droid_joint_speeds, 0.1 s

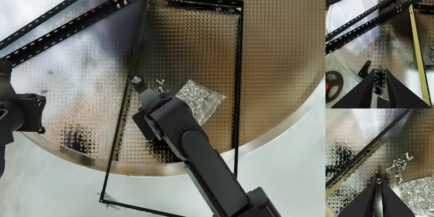R joints -29 2 36 -80 -20 4 71, 493 29 16, 40 34 -85, 64 -77 0, 11. L joints 22 -37 -30 108 34 34 -67, 478 271 103, 67 -1 -75, 0 -100 1, 26. Camera 264 -45 607, 38 7 -92, 6 -100 -5

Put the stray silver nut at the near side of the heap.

[-0.05, 0.06, 0.12, 0.02, -0.09, -0.07, -0.05, 1.00, 0.00, 0.00, 0.00, 0.00, 0.00, 0.00, 0.00, 0.72]
